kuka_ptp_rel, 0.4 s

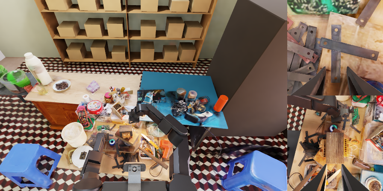R joints -74 10 70 -58 -73 50 68, 520 57 374, -3 49 -87, 100 7 0, 25. L joints 32 -16 -17 42 25 6 -52, 543 312 39, 33 4 -94, 12 -99 0, 37. Camera -96 -25 1340, 68 -2 -73, -1 -100 2

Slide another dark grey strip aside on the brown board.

R: GRIP(26.0)
L: PTP_REL {A1 0.29, A2 0.14, A3 -0.02, A4 -1.25, A5 0.00, A6 -0.43, A7 0.94}
L: GRIP(37.9)
